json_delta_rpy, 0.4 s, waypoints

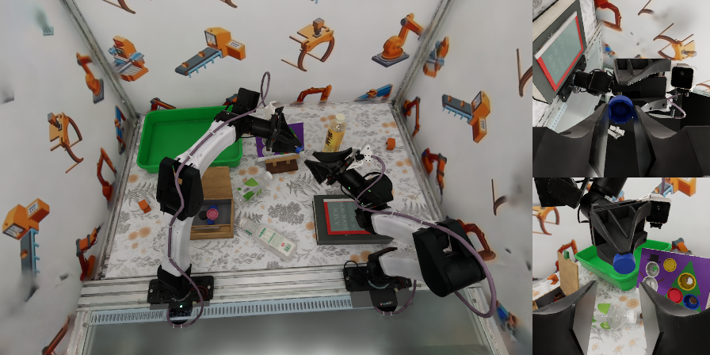R 296 -121 250, 66 68 31, 75 -62 -23, 44. L 347 -75 249, -16 -95 -28, 6 -29 95, 25. Camera -193 27 950, 52 -1 -85, -5 -100 -2

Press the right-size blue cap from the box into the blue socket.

{"right": {"position": {"x": 29.1, "y": 23.2, "z": 2.1}, "rotation": {"roll": -0.1, "pitch": 0.0, "yaw": 0.0}}, "left": {"grip": 0.21}}
